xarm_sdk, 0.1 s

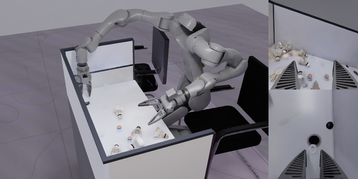R 598 -254 48, 1 -1 -100, 100 -4 1, 46. L 362 246 197, 94 -3 -33, 8 -95 31, 119. Camera 846 1424 1231, -28 -78 -56, -94 34 0
right.set_servo_cartesian([597.9, -254.1, 47.9, 179.2, 0.3, 87.8])
right.set_gripper_position(324)
left.set_servo_cartesian([362.4, 245.9, 197.4, 136.8, -63.1, 44.6])
left.set_gripper_position(840)

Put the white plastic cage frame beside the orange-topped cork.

right.set_servo_cartesian([595.9, -252.2, 26.5, 179.6, 0.0, 88.1])
right.set_gripper_position(327)
left.set_servo_cartesian([362.4, 245.6, 197.3, 136.8, -63.1, 44.5])
left.set_gripper_position(839)
